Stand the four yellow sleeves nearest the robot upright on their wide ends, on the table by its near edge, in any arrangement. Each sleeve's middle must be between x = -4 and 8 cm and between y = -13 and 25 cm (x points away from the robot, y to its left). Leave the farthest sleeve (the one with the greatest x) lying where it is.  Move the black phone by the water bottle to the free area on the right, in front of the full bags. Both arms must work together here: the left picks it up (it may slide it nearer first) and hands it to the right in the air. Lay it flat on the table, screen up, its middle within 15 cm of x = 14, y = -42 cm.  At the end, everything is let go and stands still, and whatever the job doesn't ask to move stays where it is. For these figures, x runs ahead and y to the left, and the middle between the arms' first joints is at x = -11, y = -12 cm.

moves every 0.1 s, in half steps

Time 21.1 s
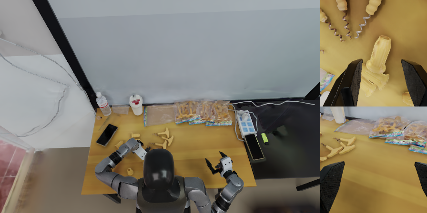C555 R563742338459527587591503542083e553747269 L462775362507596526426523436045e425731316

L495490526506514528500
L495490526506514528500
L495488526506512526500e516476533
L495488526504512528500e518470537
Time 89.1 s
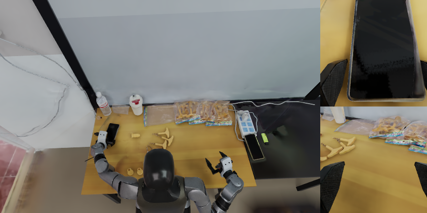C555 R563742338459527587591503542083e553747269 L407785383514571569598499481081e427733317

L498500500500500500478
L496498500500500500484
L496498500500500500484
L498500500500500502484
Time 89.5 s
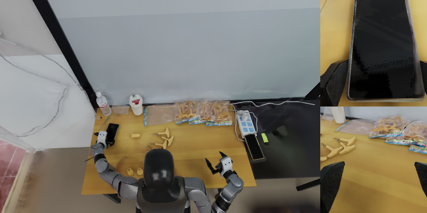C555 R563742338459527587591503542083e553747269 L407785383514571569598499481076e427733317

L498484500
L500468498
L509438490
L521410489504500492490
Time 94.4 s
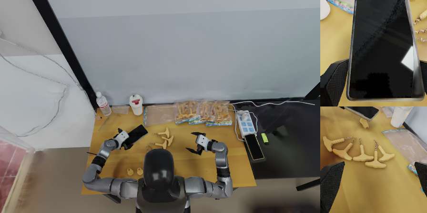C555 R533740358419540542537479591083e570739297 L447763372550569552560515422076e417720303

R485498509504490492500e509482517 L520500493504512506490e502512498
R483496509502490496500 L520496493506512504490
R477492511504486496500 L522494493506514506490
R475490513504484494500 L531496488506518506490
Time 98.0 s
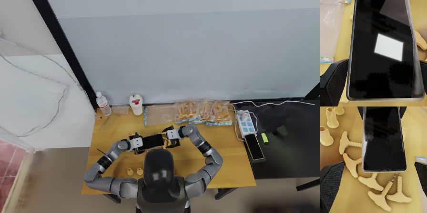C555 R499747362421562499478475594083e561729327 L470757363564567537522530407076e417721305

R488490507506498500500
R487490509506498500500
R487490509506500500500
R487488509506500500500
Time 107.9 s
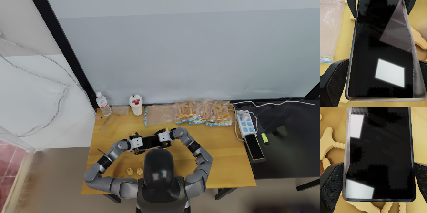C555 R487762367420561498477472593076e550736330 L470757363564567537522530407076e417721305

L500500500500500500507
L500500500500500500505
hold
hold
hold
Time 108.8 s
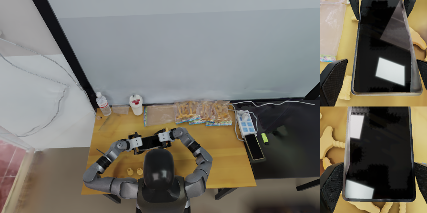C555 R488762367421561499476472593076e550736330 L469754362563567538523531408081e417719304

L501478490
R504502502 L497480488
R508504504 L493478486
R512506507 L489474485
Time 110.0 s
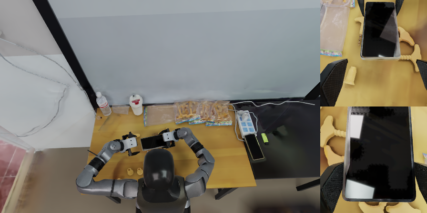C555 R494764368421561500479472594076e553736328 L463742356561569539524531408081e417700296

R532506500494510502490 L488476491500488496500
R532504500496508502490 L489478489500488494500
R528502500496508502490 L491482489498488494500
R528502500496508502490 L490486491498488494500
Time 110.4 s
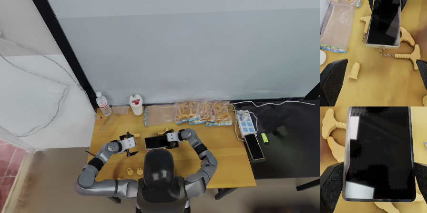C555 R500766368421561503484474595076e556737325 L462737354559568543529532410081e422690292

R528502498496510502490 L488492491496488496500
R532504496494512502490 L486492491496486496500e503496478
R532502496494512502490 L484492491496486498500e496508474
R532502498494512502490 L481498489494486498500
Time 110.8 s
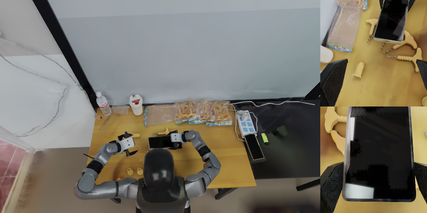C555 R506766367421561506490477597076e560736322 L461733353558566548534535413081e423688288

R532502498496514502490 L479508487488484497500
R532502498496514502490 L479506489490484499500
R520500499496508502490 L484508491490488499500
R520500499496508502490 L486516493490492499500
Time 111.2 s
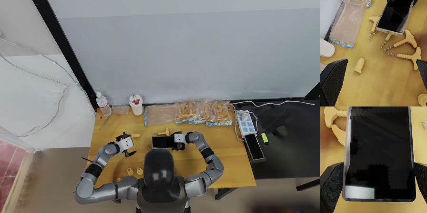C555 R510767367421561510496479598076e563736319 L459732352555566551539533414081e423690284

R526502496494512502490 L490516495492494500500
R534504494494514502490 L492510498496496500500e492514500
R532502494494514502490 L494508500e490516499
R532502496496514502490 L492514498494498500500
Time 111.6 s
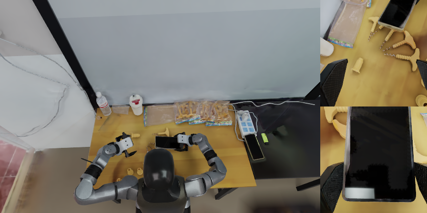C555 R515768366422561514503482598076e565736316 L459732352556566550541531414081e422692284

R534502496496514500490 L490516497494498502500
R530502496496512500490 L494504502
R530502494494512500490 L496498504
R532502494494514500490
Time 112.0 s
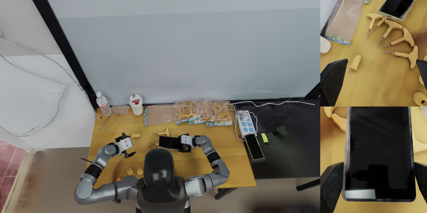C555 R521768364423562517510484598076e568735312 L458733352555567550541530414081e422692284

R536502494494516500490e509502475
R534502494494516500490e509502475
R536502494494514500490 Le494514500
R539506492494514498490 Le492514500
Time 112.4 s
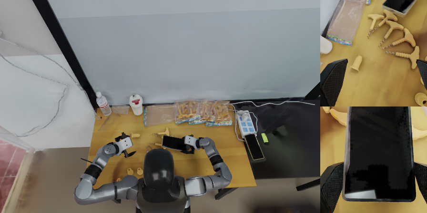C555 R525768363425562521517487598076e570735309 L458732352555567550541531414081e421693284

R530504494496512498490 L500506498
R528502494496512500490 L500510494
R530502494496512500490
R537504490494516500490 L502496502
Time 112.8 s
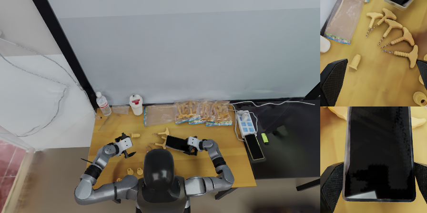C555 R531769362427564525525490596076e572733305 L458733352555567549541530414081e421694284

R537504490494516498490
R537502492494516498490
R537502492494514498490
R526502494494510500490
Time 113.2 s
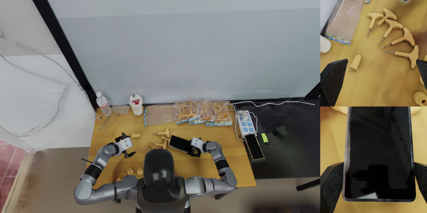C555 R536770360430565529532492594076e573732302 L458733352555567550541530414081e421694284

R526504494494512500490
R533506492494514498490
R539508488492516496490 Le494512500
R537504488494516498490 Le494512500
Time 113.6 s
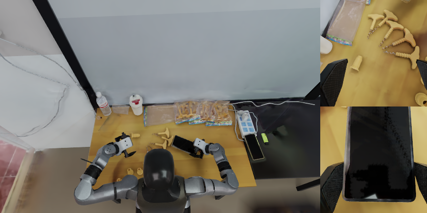C555 R541771359433567532539494592076e574730299 L458732352555566551541531414081e420694284

R537504488494516498490 L500504498
R537504490494516498490 L500508494
R537504490494516498490
R537506488492516498490 L502496500
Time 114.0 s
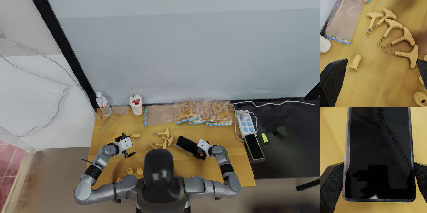C555 R545771357436568536546496589076e575729296 L458733352555568549541530414081e420695284

R539508488492516498490
R539508488492518496490
R541508486492518496490
R535508488494516496490
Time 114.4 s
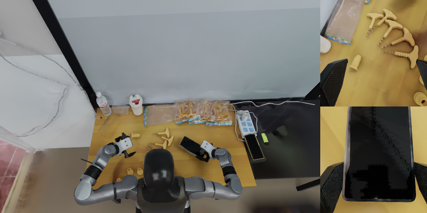C555 R551773355441571539555499584076e576727293 L458733352555567550541530414081e420695284

R531506490494514498490
R535510488494516498490
R539514484492518496490
R541514484492518496490
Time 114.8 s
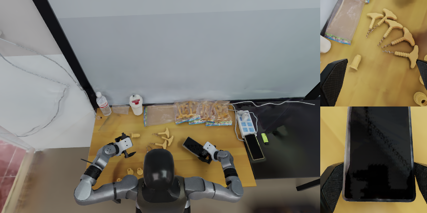C555 R556774353445572542561501579076e576726291 L458733352555567550541530414081e420695284

R539514484492518496490
R535512488494514496490e499504486
R531514488494514496490e497506488 Le496510502
R531520488494512496490 Le496512502
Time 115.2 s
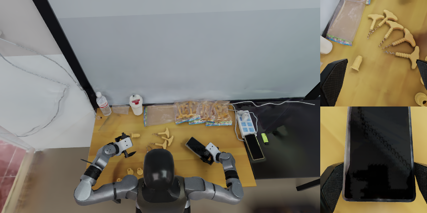C555 R559775352449573545567502574076e576727289 L458732352555566551541532414081e420696284

R531524484492512494490 L498506500
R529524486492512496490 L498510498
R525522485492510496490
R525522485492510496490 L502494502
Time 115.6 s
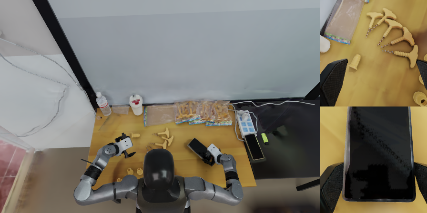C555 R562778351452574546571502570076e575728288 L458733352555567549541530414081e419697284

R523520483494508496490 L500496502
R519522483494506496490
R515522487494504496490
R513520489496504496490
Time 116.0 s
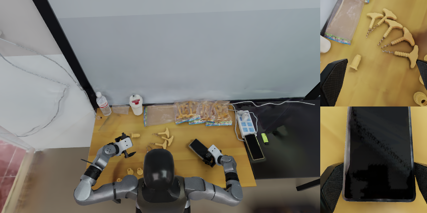C555 R564780351454575547573503568076e575729287 L458733352555567549541530414081e419697284

R511522489494502496490
R511520489494502496490
R513522487494502496490
R511520487494502498490
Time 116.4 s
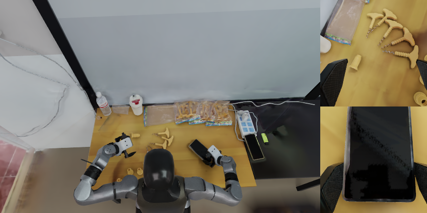C555 R564782350454575547574503567076e575730288 L458733352555567550541530414081e419697284

R511520489
R511516489
R509516486
R509518486
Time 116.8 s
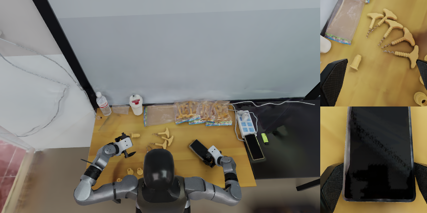C555 R564783351454575548574503567076e574730288 L458733352555567550541530414081e419697284

R509520488
R509520488
R509520486
R507516486
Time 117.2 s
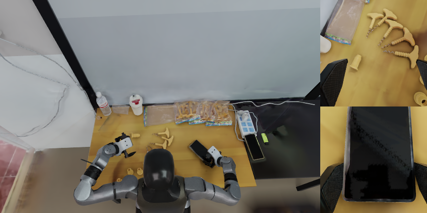C555 R564785351455575548574502567076e574731288 L458733352555567550541530414081e419697284

R507514486
R507510488
R507510488
R509510488
R509510488
R507508488
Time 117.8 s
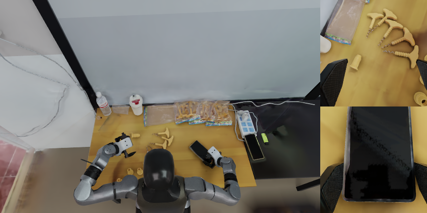C555 R565785350455576547574503567076e574732288 L458733352555567550541530414081e419697284

R504506492
R502504494
R502502496
R502502496
R502502496
R502502498
hold
R502502498
hold
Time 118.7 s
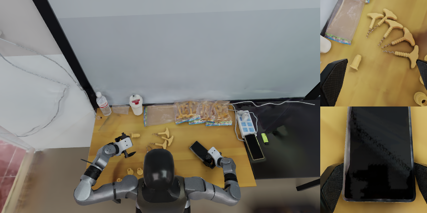C555 R565786349455576547574503567076e574731288 L458733352555567550541530414081e419697284

R500502498500502500514
R500502498500502500507
R500500500502500500505
hold
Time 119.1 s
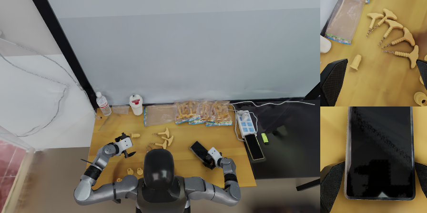C555 R565786349455577546574503567081e574731288 L458733352555567550541530414081e419697284

hold
hold
R500488502
R502480498
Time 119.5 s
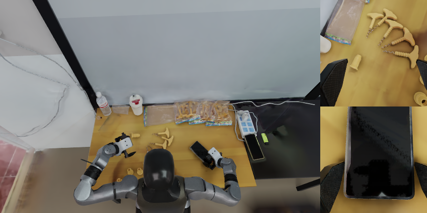C555 R566786348456577546574503567081e574731287 L458733352555567550541530414081e419697284

R504464496
R504450498
R508430494
R511418489
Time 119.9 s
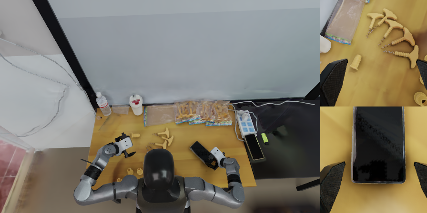C555 R568778346457578545575503566081e576725284 L458733352555567550541530414081e419697284

R515404489
R515398491506500502500
R510426501506500502500
R502458508506500502500
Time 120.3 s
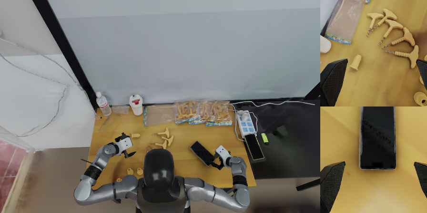C555 R571765343457578545575503566081e577717280 L458733352555567550541530414081e419697284

R497482510
R498492504
R498494502
R498496502
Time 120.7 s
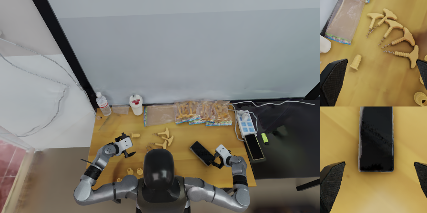C555 R571764344456577546575502566081e577716280 L458733352555567550541530414081e419697284

R500498502
hold
hold
hold
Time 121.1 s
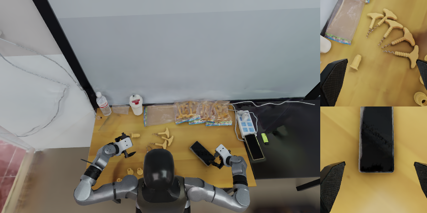C555 R570763344456577546575503567081e577716281 L458733352555567550541530414081e419697284

hold
hold
hold
hold
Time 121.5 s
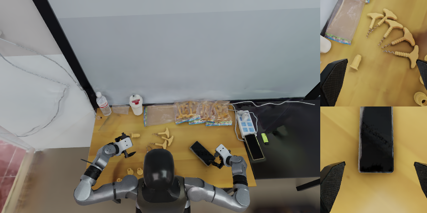C555 R570763344456577547575502566081e577716281 L458733352555567550541530414081e419697284

hold
hold
hold
hold
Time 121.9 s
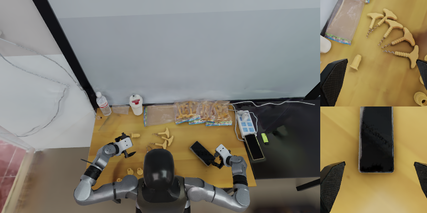C555 R570763344456577546575503566081e577716281 L458733352555567550541530414081e419697284

done
